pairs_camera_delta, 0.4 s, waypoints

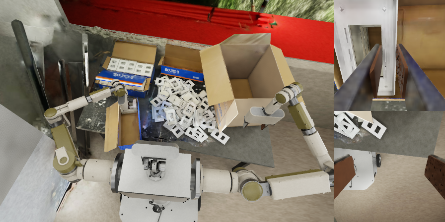R 457 80 1078, 0 45 89, 100 8 -4, 84. L -280 -32 1461, 7 45 89, 10 89 -45, 16. Camera 1386, 1 -46 -89

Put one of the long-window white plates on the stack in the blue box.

L: position x=+1 y=+15 z=+27 rotation rx=-0.5 ry=-0.4 rz=+0.3 grip=-16
